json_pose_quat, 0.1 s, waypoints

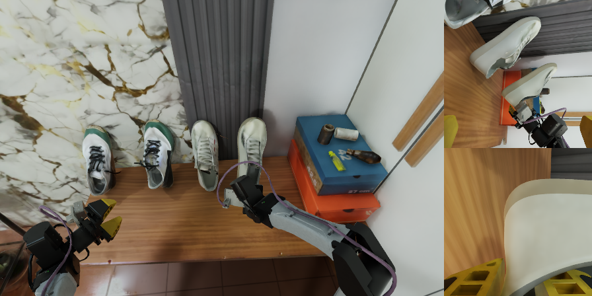R 402 -132 141, 73 -12 -67, 67 -9 74, 21. L 312 315 237, 76 -64 -11, 2 -15 99, 94. Camera -56 4 872, 69 -5 -72, -8 -100 -2
{"right": {"position": [0.402, -0.132, 0.141], "rotation": [0.311, 0.691, 0.599, 0.259], "gripper": 0.021}, "left": {"position": [0.312, 0.315, 0.237], "rotation": [0.588, 0.692, 0.278, 0.313], "gripper": 0.094}}

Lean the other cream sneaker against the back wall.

{"right": {"position": [0.406, -0.154, 0.132], "rotation": [0.359, 0.712, 0.564, 0.215], "gripper": 0.000}, "left": {"position": [0.312, 0.315, 0.236], "rotation": [0.586, 0.695, 0.276, 0.311]}}
